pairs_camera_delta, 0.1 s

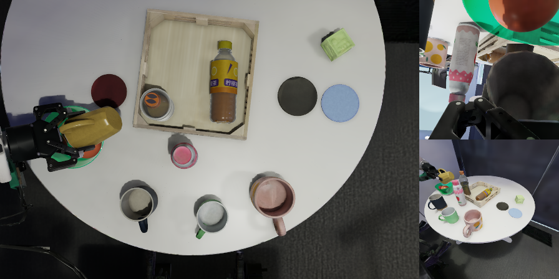R -268 -20 928, 87 -20 46, -31 -94 16, 77. Camera 1078, 1 -5 -100

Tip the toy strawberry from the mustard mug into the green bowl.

position x=-13 y=-7 z=-1 rotation rx=-2.5 ry=+7.9 rz=-5.5 grip=-41
